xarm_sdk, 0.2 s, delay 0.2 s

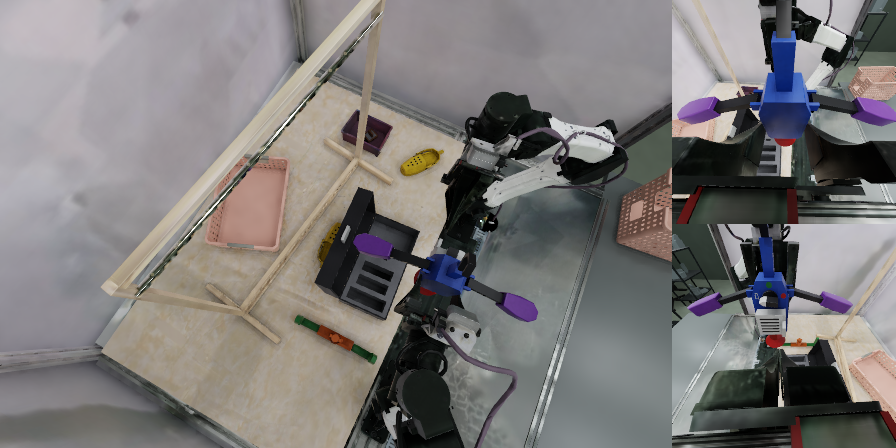R 104 -62 411, -7 100 -4, 100 7 -1, 0. L 82 66 418, 7 -99 -7, -100 -7 0, 62. Camera 206 209 1007, 14 -27 -95, -89 -46 0
right.set_servo_cartesian([104.4, -62.0, 410.7, -164.3, -87.8, 78.5])
right.set_gripper_position(0)
left.set_servo_cartesian([82.4, 65.7, 418.4, 178.2, -85.7, -84.2])
left.set_gripper_position(597)

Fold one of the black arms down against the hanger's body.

right.set_servo_cartesian([138.4, -39.2, 441.1, -181.4, -83.5, 89.7])
left.set_servo_cartesian([82.2, 65.6, 418.5, 178.4, -85.8, -84.5])
left.set_gripper_position(208)
